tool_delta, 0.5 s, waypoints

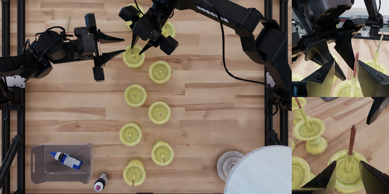R -27 729 152, -49 60 -63, -78 3 63, 27. L -73 686 150, 98 16 15, 15 0 -99, 25. Camera 852, 0 100 0, 100 0 0

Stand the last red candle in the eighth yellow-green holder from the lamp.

R494470442486497531501 L528459503479486508501
